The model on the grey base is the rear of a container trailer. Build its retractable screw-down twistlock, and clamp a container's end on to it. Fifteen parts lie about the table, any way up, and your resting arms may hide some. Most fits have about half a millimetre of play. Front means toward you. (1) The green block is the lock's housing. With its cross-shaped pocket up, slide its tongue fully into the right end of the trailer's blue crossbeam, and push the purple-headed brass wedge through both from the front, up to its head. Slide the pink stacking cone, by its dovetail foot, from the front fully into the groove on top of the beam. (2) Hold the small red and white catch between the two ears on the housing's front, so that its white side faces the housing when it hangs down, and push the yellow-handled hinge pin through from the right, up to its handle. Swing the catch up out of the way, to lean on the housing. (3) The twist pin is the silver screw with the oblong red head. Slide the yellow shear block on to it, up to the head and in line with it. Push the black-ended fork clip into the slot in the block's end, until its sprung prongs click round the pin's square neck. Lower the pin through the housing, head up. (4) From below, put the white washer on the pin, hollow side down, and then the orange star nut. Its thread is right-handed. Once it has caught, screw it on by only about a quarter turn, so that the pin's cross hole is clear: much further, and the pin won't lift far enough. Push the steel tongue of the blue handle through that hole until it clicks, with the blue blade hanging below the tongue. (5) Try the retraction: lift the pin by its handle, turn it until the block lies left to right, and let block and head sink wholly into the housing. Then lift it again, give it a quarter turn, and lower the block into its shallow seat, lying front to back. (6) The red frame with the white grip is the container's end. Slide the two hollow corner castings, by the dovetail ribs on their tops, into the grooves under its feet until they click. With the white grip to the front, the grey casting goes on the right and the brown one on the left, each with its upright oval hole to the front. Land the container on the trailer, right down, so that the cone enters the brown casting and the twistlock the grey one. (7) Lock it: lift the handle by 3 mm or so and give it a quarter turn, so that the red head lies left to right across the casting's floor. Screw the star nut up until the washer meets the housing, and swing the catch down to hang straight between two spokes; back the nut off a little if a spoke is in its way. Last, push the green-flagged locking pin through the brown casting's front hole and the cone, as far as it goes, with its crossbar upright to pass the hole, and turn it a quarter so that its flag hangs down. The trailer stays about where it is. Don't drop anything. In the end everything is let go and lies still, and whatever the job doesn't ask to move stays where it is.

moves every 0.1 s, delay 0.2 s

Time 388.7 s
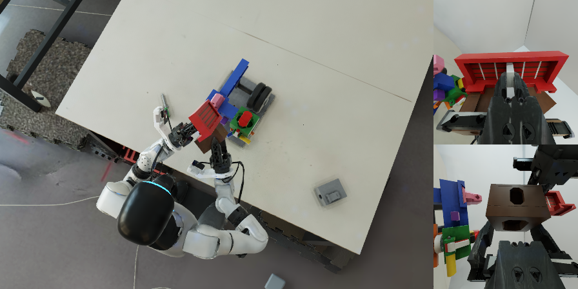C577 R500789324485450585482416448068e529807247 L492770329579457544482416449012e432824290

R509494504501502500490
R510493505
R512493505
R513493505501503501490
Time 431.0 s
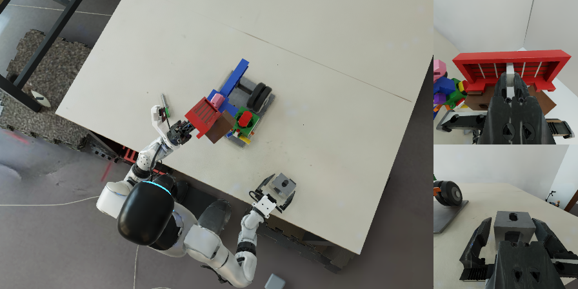C577 R558833293566500575575499434083e519810221 L491769331577455545482417448012e432824290

R500500500501500500460
R500500500501499500460
R500499500501499500460
R500499500500500500460
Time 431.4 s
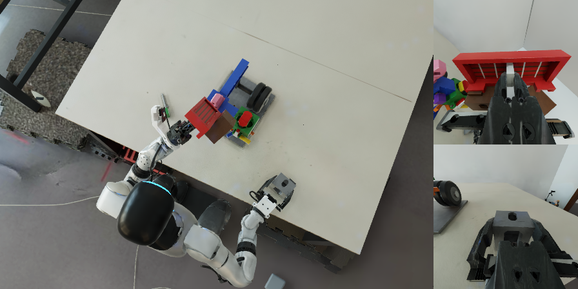C577 R558833293567500575575499433068e519810222 L491769331577455545482417448012e432824290

R500500500500500500460
R500500500500500500460
hold
hold
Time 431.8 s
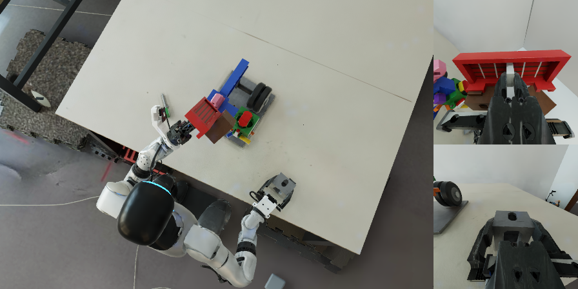C577 R558833293566500575575499434068e519810222 L491769331577455545482417448012e432824291

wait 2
L501499500e501500500
L506497499499501498490e501498504
L512494498498502498490e501495510
L518495498497502498490e501492516
L522496499496502499490e501490519
L524500501495501500490e501487521
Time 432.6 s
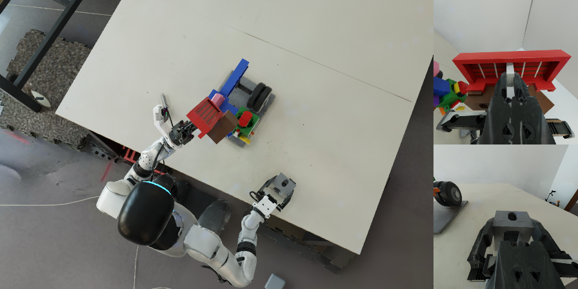C577 R558833293566500575575499434068e519810222 L493767330577454544479417449012e433823293

L524504503495500502490e501485522
L522509505495497503490e501484521
L518512508495495504490e501484520
L513513511496493504490e500484518
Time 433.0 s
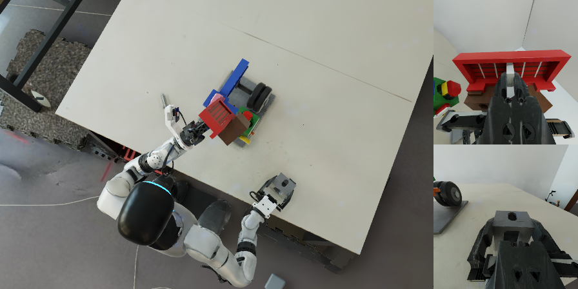C577 R558833293566500575575499434068e519810222 L503767330578456544480415452012e433817301

L508512513498492504490e500485515
L503510513499492503490e500488511
L500505511499493501490e500492507
L498501508500495500490e500496503
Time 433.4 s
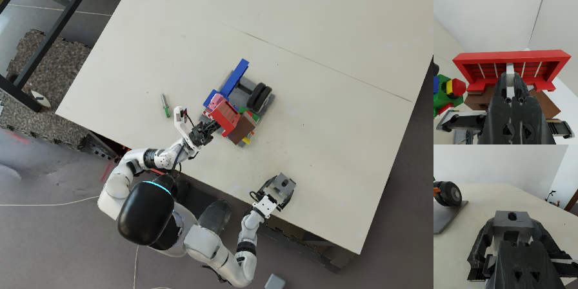C577 R558833293566500575575499434068e519810222 L507771331578461550486413453012e434813307

L497498507500497499490
L496496506
L496496505
L496495505
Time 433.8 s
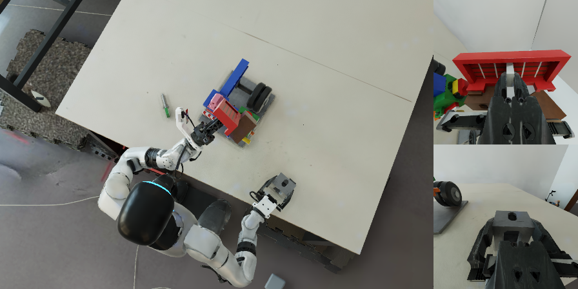C577 R558833293566500575575499434068e519810222 L508773333577463553489412454012e434811308

L496495505
L496495505
L497496503
L498497502
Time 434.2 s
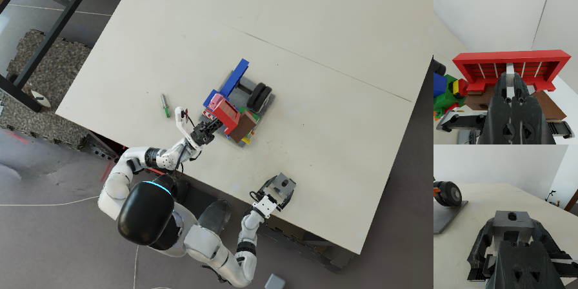C577 R558833293566500575575499434068e519810222 L507772333576463553489412454012e434811308

L499498501
hold
hold
hold
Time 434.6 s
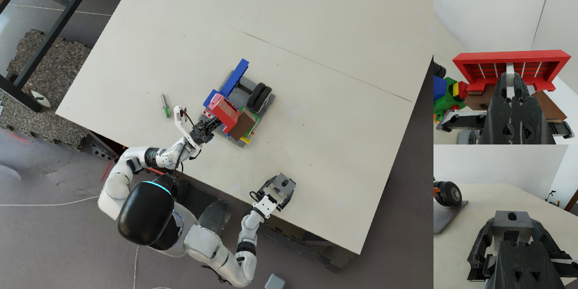C577 R558833293566500575575499434068e520809221 L507772334575462554489412453012e434811308

hold
R499489500
R499479500
R489462506501492489490
R479452512503486479490
R469449515505480470490
R464449515507478467490
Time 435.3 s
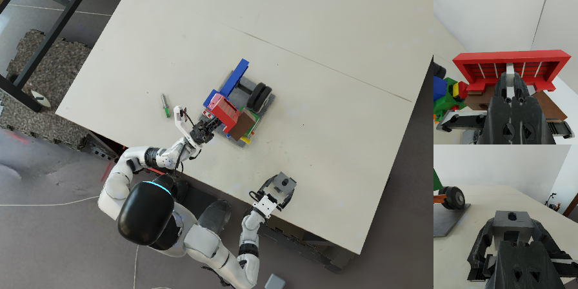C577 R556825293563496578577495437068e522806219 L507772334575462554489412453012e434811308

R462454513507478465490 Le502505495
R461457512507479465490 Le502506494
R461460510508480464490
R462460509509480463490 L499502501
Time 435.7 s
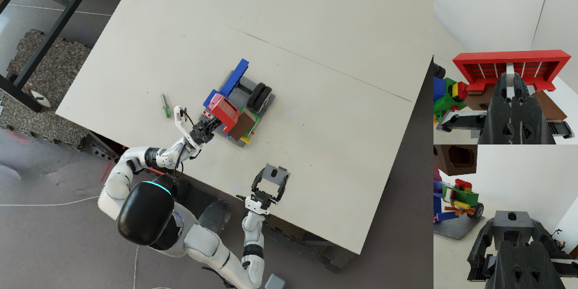C577 R545809298535471589584468457068e524802219 L507771334575462553489412453012e434812308

R463463507509481463490 L500502500
R464465505509483463490
R465467504510484463490
R466468503511486463490
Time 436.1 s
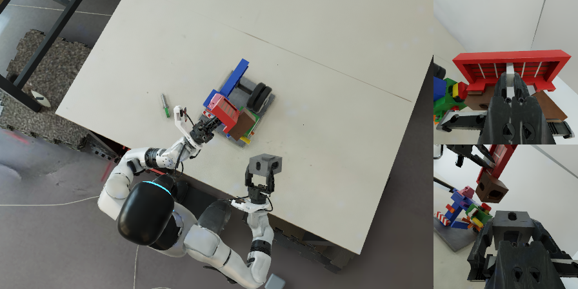C577 R531795302496455589572437471068e527800222 L507771334575462554489412453012e434812307

R468471502512487463490
R469473501512489463490
R471473501513491463490
R473474502514493463490 Le502504495
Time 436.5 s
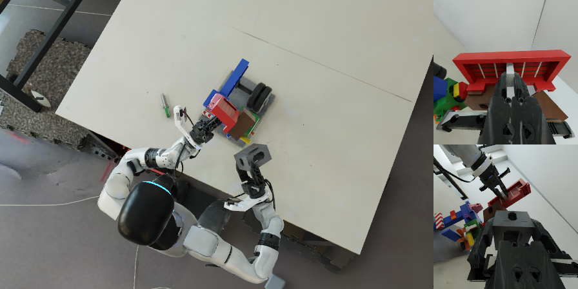C577 R518784303458454579543414473068e531796227 L507772334575462554490412453012e434813307

R473475503516494463490 Le502505495
R474476504516496463490
R477481508512499474490
R480484513508501485490
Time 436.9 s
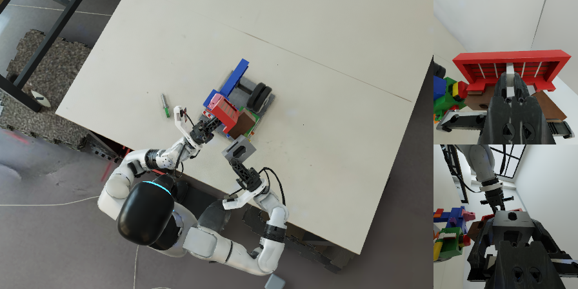C577 R507776304431468565506408461068e534792232 L507771334575462554489412454012e435814306

R490489511504502495490
R498493506
R503494503502502502490
R503493502502501502490
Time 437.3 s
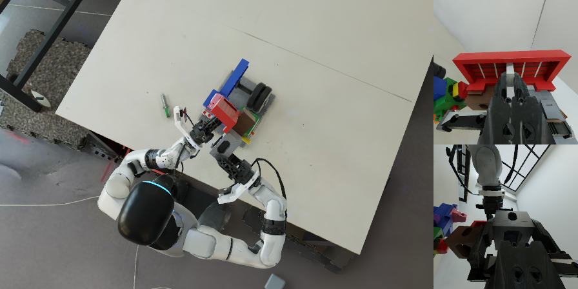C577 R500773307424478562488412454068e536790236 L507771334575462554489412453012e435814306

R503493501502501502490
R504493501
R503493501
R503495501
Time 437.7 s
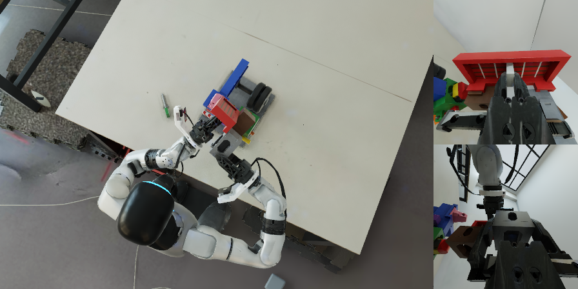C577 R500773307425478562488412454068e536790237 L507771334575462554489412453012e435814306

R501496500
R501498500
hold
hold
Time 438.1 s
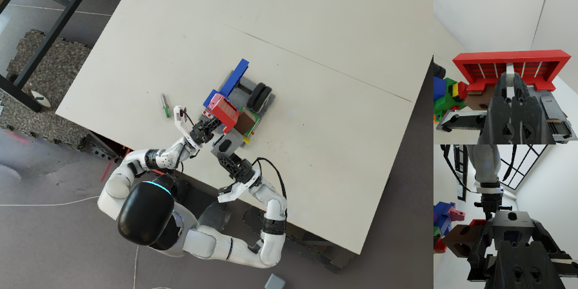C577 R501771307426476562489412453068e536790237 L507771334575462554489412453012e435814306

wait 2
R500500501501501500490
R501499502501502500490
R503498503
R504500504
R504500504
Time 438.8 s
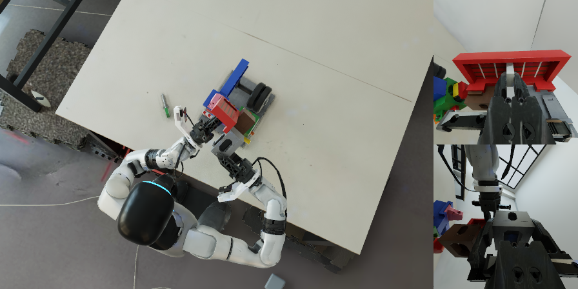C577 R501771308426475562489413452068e536790237 L507771334575462554489412453012e435814306

R503501504
R502501504
R503501504
R503501503
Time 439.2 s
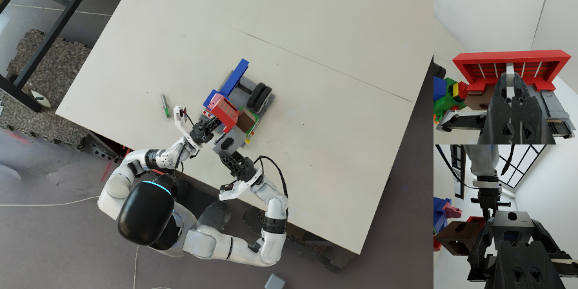C577 R502770309427475563488413451068e536789238 L507771334575462554489412453012e435814306

R503500503
R503500504
R504499504
R503499503
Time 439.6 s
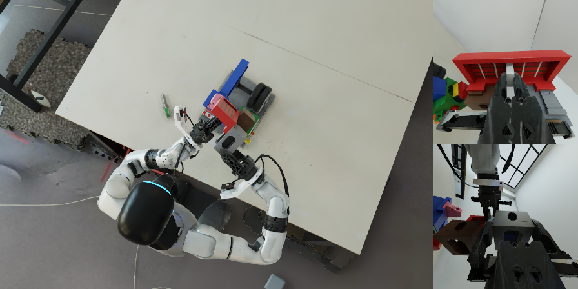C577 R503769310426475563488413452068e537789239 L507771334575462554489412453012e435814306

R502500502
R502500502
R502499502
hold
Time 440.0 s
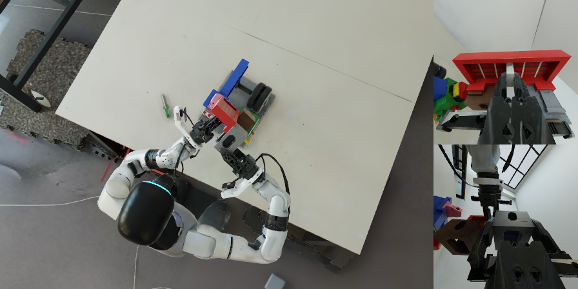C577 R503769310426476563488413452068e537789240 L507771334575462554489412453012e435814306

hold
hold
hold
R500500500
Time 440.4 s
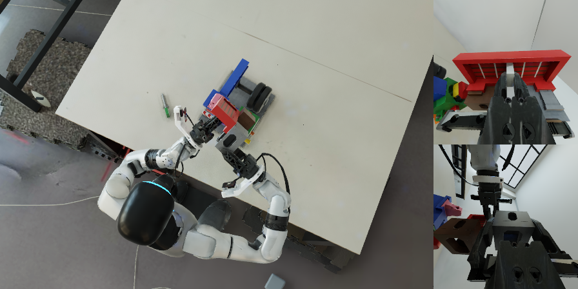C577 R503769311426475563488413452068e537789240 L507771334575462554489412453012e435814306

R499500500
R501499501500501500490 L500500499
R503498503 L500499499
R503498503
R503499503
R502500502
R503499502
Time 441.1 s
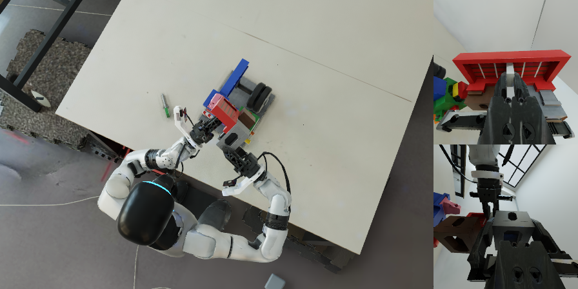C577 R504768312427475564488413452068e537788241 L507771334575462554489412453012e435814306

R503499502
R502499502
R502500502
R502500502
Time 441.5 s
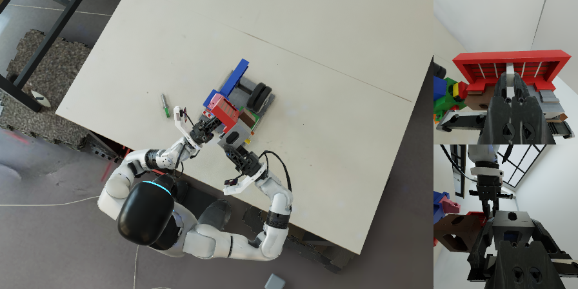C577 R505768312427475564488413452068e537788242 L507771334575462554489412453012e435814305

R502500502
R502500502
Le502503496
Le502504496
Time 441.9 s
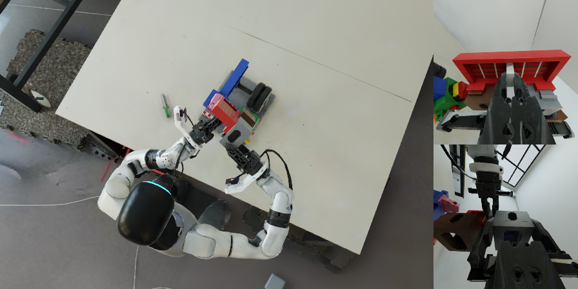C577 R506767313427475564488413452068e537788243 L507771334575462554489412453012e435814305

R499502499 L500500501
R498503499 L500501501
R498503499
R498503499
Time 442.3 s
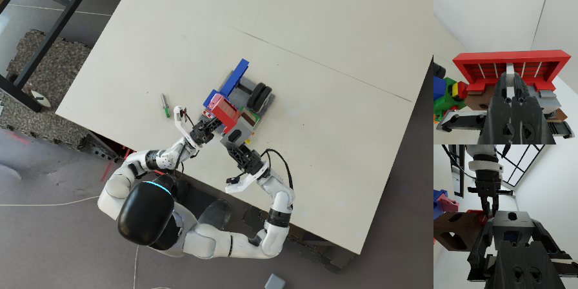C577 R507767313427474564489413452068e537788243 L507771334575462554489412453012e435815305

R498502499
R498502499
R499502499
hold
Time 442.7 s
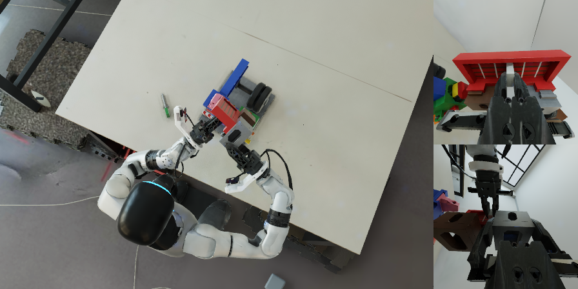C577 R506767313427474564488413452068e537788243 L507771334575462554489412453012e435815304

hold
hold
hold
hold
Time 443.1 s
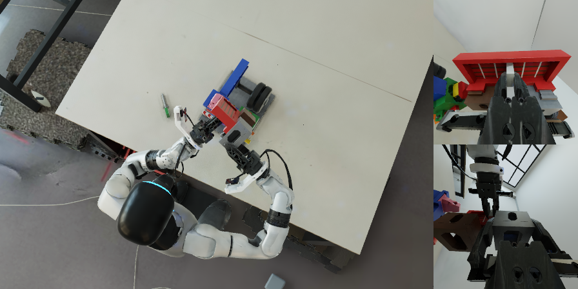C577 R506768313427475564488413452068e537788243 L507772334575462554489412453012e435815304

R501500500 L500500499
R503498501500502500490 L500499498
R506497503 L501499497501501500490
R507496504500503501490 L501499497
R506496504 L500499497
R506496504 L500499498
R506496505 L500499498
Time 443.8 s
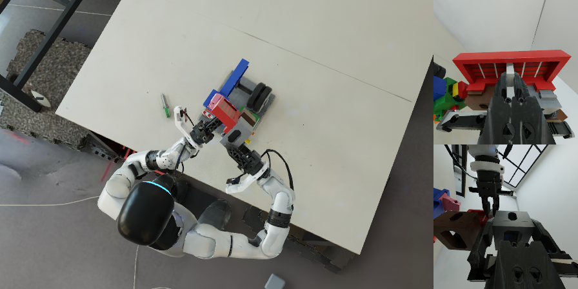C577 R507767313427476564486413452068e537787243 L507772334575462554489412453012e435815304

R506496505 L500499498
R506496505 L501499498
R507496506 L501499498
R508495506501502502490 L501499498
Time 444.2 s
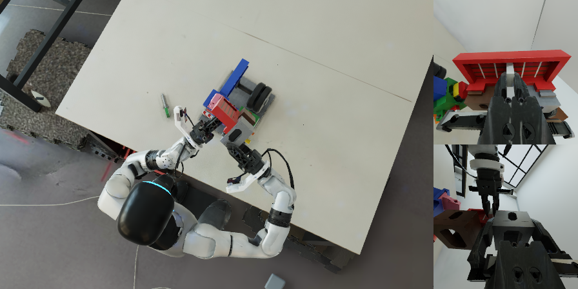C577 R507767314427477564487413453068e537787244 L507772334575462554490412453012e435815304

R508495507501503502490 L501499497
R508496506501503501490 L501499498
R507496505502503501490
R505498504501503501490 L500500500
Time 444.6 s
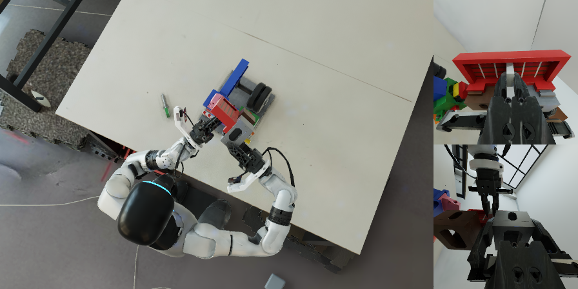C577 R507767314426477563488413453068e537787245 L506771334575462554489412453012e435815304

R502499503501502501490 L500500501500500500490
R503498503
R503498503
R504498503
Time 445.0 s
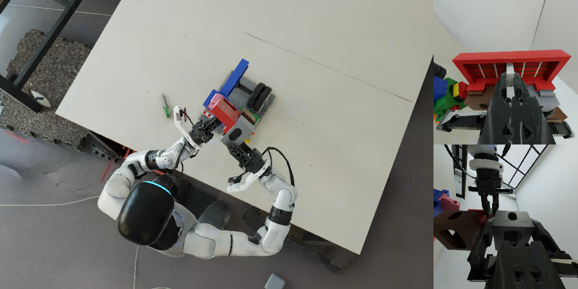C577 R507767314426477563488413453068e537787245 L506772334575462554489412453012e435815304

R503498503
R503498503
R503498503
R503498503
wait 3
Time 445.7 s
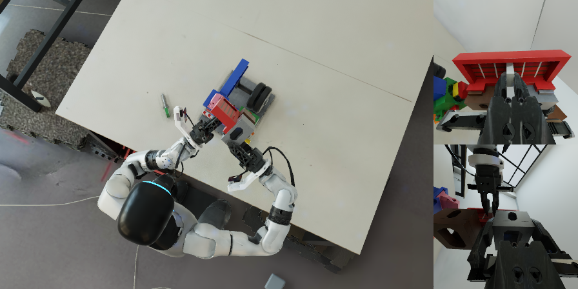C577 R508766315427476564487413452068e537787245 L507772334575462554489412453012e435815304

R500500500500500500514
R499501499500500500512
R499501499500499500510
R496501497 L498499502
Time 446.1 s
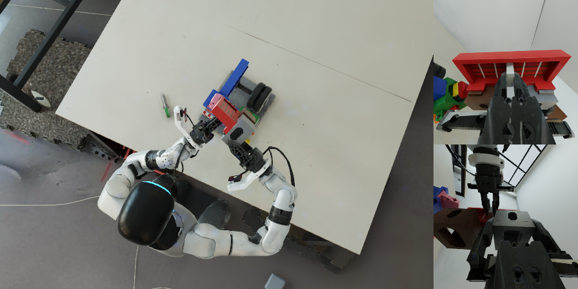C577 R509766315428476565487413453078e537787245 L507772333576462553489412453012e435815304

R504503491 L498499502
R512506485 L499500502
R517509481
R518509480
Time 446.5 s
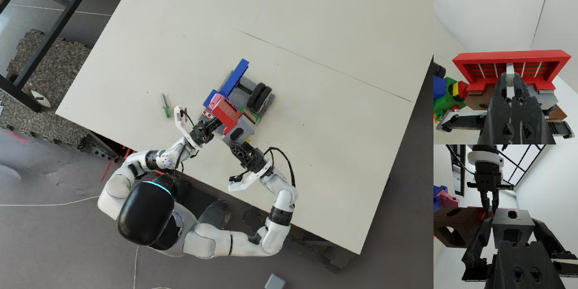C577 R510767314428475564488413452079e537787245 L507772334576462553489412453012e435815304

R511506486
R504503492
R499502496
R498502497
